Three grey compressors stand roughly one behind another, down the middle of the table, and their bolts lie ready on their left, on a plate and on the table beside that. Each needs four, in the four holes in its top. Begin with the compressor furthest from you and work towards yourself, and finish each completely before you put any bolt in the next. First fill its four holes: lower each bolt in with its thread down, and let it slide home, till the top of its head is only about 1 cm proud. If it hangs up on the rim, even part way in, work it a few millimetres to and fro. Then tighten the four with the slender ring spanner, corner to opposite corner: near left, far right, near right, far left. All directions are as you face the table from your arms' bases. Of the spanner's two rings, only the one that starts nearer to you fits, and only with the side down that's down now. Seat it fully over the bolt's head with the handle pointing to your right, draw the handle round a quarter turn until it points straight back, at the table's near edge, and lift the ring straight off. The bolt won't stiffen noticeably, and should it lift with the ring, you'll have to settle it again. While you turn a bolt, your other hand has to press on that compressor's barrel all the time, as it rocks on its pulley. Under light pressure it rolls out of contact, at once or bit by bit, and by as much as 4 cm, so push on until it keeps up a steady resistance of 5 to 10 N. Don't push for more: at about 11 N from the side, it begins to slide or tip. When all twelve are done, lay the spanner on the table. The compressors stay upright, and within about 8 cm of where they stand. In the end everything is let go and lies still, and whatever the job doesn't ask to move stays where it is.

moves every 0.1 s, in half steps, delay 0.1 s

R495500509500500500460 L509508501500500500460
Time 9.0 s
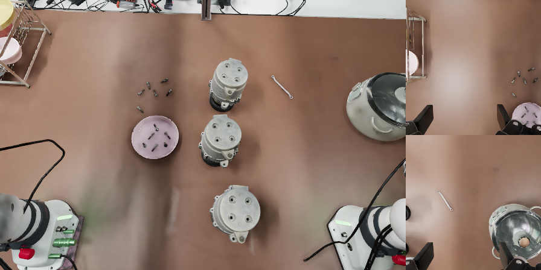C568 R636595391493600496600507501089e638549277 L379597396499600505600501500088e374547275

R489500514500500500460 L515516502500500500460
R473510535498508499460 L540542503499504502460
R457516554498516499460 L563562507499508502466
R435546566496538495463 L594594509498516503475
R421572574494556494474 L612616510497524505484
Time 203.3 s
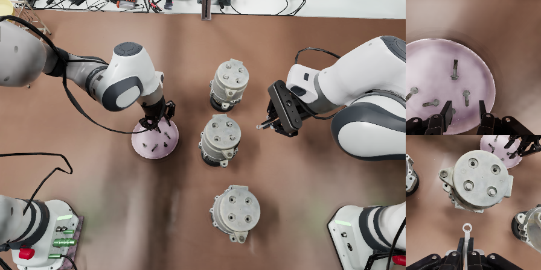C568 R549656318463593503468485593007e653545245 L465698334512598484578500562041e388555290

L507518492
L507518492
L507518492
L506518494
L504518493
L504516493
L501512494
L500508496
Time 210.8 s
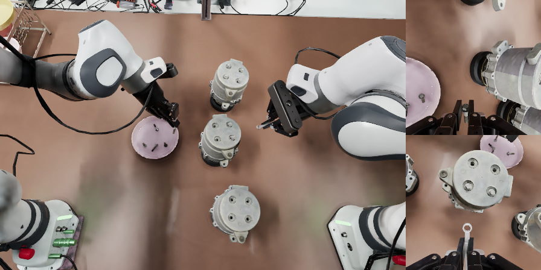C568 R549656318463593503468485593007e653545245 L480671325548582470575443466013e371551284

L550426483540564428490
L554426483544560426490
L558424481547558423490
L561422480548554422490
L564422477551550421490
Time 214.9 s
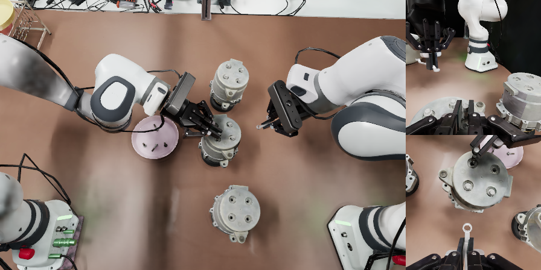C568 R549656318463593503468485593007e653545245 L514652309585536461462489408013e351595323

L501496503
L502496501
L502496501
L502498501
L504502500
L503504499
L502508501
L502510501
L499514502
L499514502
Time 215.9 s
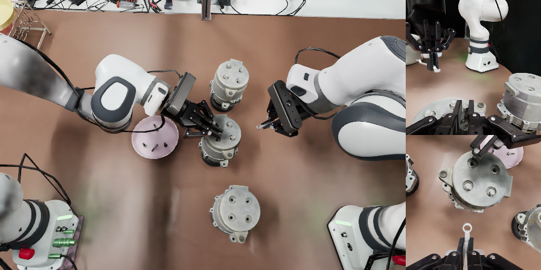C568 R549656318463593503468485593007e653545245 L514652309585537461463489408013e351596323

L500516500
L500516500
L500516500
L498518499
L497520498
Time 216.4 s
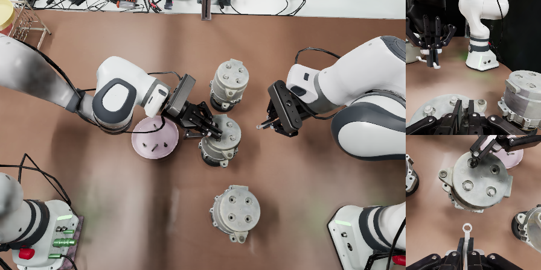C568 R549656318463593503468485593007e653545245 L514654309585537461463489408013e352596323

L497524498
L497526498
L495524497
L497516498
L497510498
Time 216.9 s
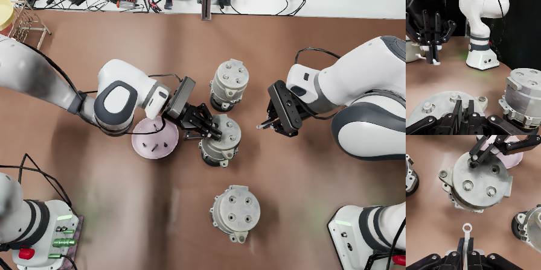C568 R549656318463593503468485593007e653545245 L514657309585536462463489408013e352598324

L497508498
L497508498
L497508498
L497506498
L497504498
hold
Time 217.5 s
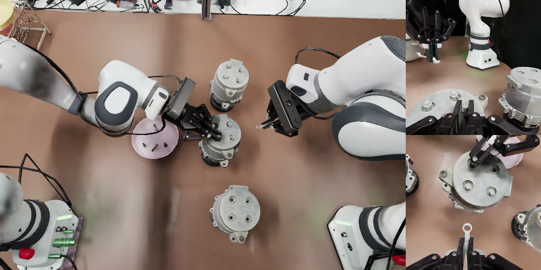C568 R549656318463593503468485593007e653545245 L514658309585536462463489408013e352599324

hold
hold
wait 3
L498500499500502500528
L498500499500502500528
L498500499500500500528
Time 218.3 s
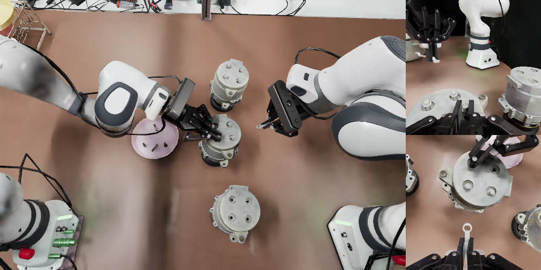C568 R549656318463593503468485593007e653545245 L514658309585536461463489408018e352599324

L499498502500500500519
L499498502500500500511
L500498504
L500498504
L499496506
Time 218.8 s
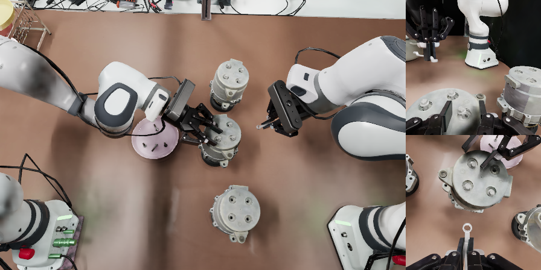C568 R549656318463593503468485593007e653545245 L514658308585536461462489408041e352599324

L499496506
L499496506
L499496506
L499496506
L499496506
L496490507
L491482507
L471464513505502503500
L455450518510502506500
L416440525526504520500
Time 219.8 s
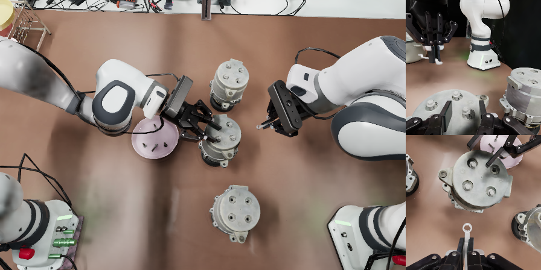C568 R549656318463593503468485593007e653545245 L513655311586535463463491407041e349597322

L382442531538504534500
L355462526549506547500
L340488520558506560500
L339522510562506569500
L342544504562506571500
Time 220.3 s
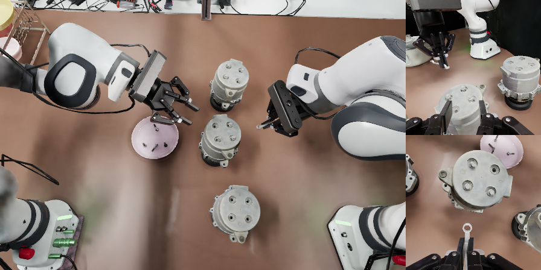C568 R549656318463593503468485593007e653545245 L493639317580552470459511409041e334578303

L352568511560508572500
L363580517558510571500
L384596532554512569500
L403606543553514568500
L429616553550516569500
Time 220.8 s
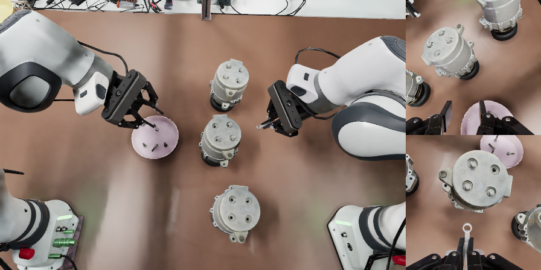C568 R549656318463593503468485593007e653545245 L467648318551586492445526421041e333558274

L448624560547518570500
L465630568545520570500
L476632576543520572500
L491636583542520571500
L506640585541522568500
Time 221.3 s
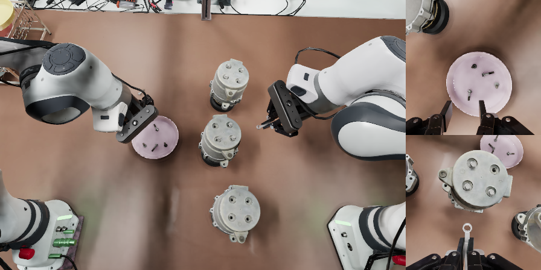C568 R549656318463593503468485593007e653545245 L455671326515598512425519437041e357548268

L514636578536518561500
L516628575533518554500
L516604563525514540500
L518582552519510527500
L517556538511506516500
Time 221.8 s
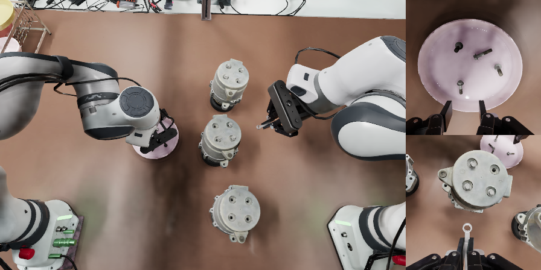C568 R549656318463593503468485593007e653545245 L454693334485595528415502447041e399548262

L518536529507504509500
L517520522
L516510516
L515506514
L514504511
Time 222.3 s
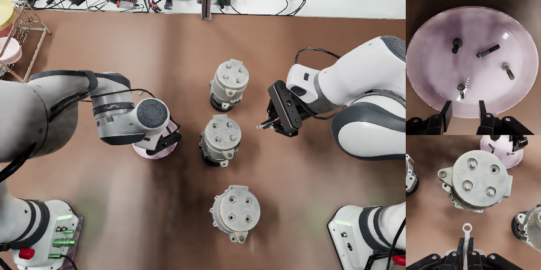C568 R549656318463593503468485593007e653545245 L454700337480593532414499449041e412553258

L516504509
L517502507
L517502507
L517502507
L517502507
L517502507
L514502508
